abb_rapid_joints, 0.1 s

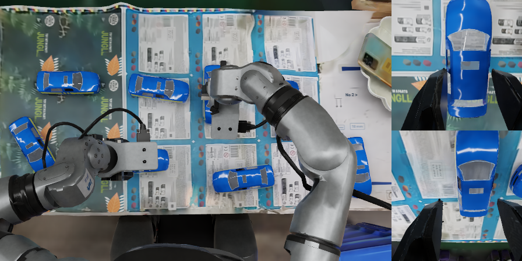R joints -89 -34 89 32 -26 -39 54, 331 -75 74, 16 -3 -99, 1 100 -3, 51. L joints -47 66 -51 -43 -19 70 -47, 193 103 71, 2 -32 -95, -100 -6 0, 42. Camera 150 3 865, 13 -3 -99, 1 -100 3
T_ROB_R: MoveAbsJ [-88.7,-33.7,89.0,31.7,-26.4,-39.4,54.3], vmax, fine, tool0;
T_ROB_R: g_MoveTo 51.0;
T_ROB_L: MoveAbsJ [-47.1,66.0,-51.4,-43.4,-19.2,69.8,-47.3], vmax, fine, tool0;
T_ROB_L: g_MoveTo 42.3;

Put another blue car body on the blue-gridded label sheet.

T_ROB_R: MoveAbsJ [-87.5,-36.1,87.5,26.0,-21.5,-33.2,59.2], vmax, fine, tool0;
T_ROB_R: g_MoveTo 59.5;
T_ROB_L: MoveAbsJ [-52.4,67.5,-52.8,-44.6,-19.6,67.7,-52.9], vmax, fine, tool0;
T_ROB_L: g_MoveTo 35.9;
